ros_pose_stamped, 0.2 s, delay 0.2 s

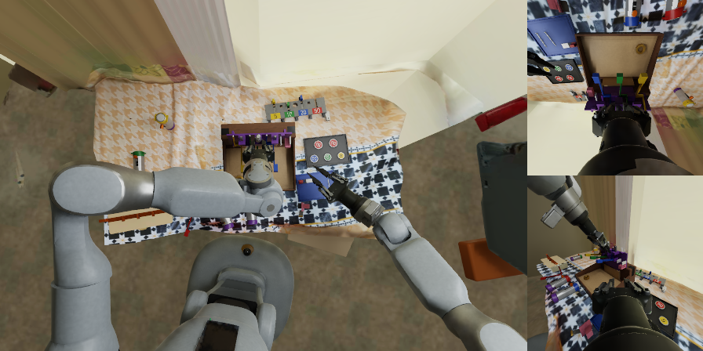R 506 -175 139, 49 80 -34, 85 -53 -1, 27. L 565 14 166, 60 13 -79, -21 98 0, 22. Camera 364 -40 1082, 10 2 -99, 18 -98 0
right_pose: {position: {x: 0.5059, y: -0.1746, z: 0.1385}, orientation: {x: -0.716, y: -0.397, z: -0.500, w: 0.281}}
right_gripper: {position: 0.0273}
left_pose: {position: {x: 0.5649, y: 0.0138, z: 0.1660}, orientation: {x: -0.102, y: 0.940, z: 0.035, w: 0.322}}
left_gripper: {position: 0.0221}

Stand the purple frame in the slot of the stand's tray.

right_gripper: {position: 0.0285}
left_pose: {position: {x: 0.5638, y: 0.0134, z: 0.1532}, orientation: {x: -0.100, y: 0.941, z: 0.035, w: 0.322}}
left_gripper: {position: 0.0000}
